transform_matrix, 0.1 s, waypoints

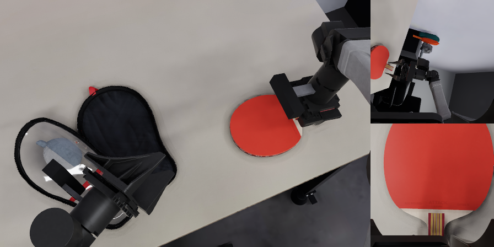R 394 -368 18, -4 23 -97, 100 0 -4, 56. L 314 12 237, 55 -84 -2, 24 13 96, 60. Camera 137 37 841, 37 -13 -92, -33 -94 0
right matrix: 0.008 0.999 -0.043 0.394 0.974 0.003 0.226 -0.368 0.226 -0.044 -0.973 0.018; gripper: 0.056
left matrix: 0.804 0.237 0.545 0.314 0.529 0.132 -0.838 0.012 -0.270 0.963 -0.020 0.237; gripper: 0.060

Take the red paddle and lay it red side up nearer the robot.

right matrix: 0.005 1.000 -0.028 0.392 0.974 0.001 0.225 -0.369 0.225 -0.028 -0.974 0.058; gripper: 0.055
left matrix: 0.807 0.242 0.539 0.314 0.524 0.128 -0.842 0.012 -0.273 0.962 -0.024 0.238
